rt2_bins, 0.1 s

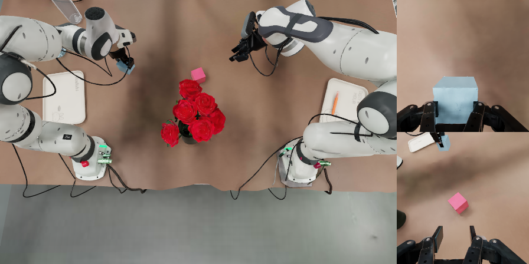R 414 -168 234, 1 61 -79, 95 -26 -18, 49. L 430 368 108, 0 1 -100, -44 -90 -1, 52. Camera -158 -11 1122, 23 0 -97, 1 -100 0

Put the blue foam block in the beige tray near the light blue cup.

0 129 132 129 129 126 130 112 124 138 128 128 128 128 224
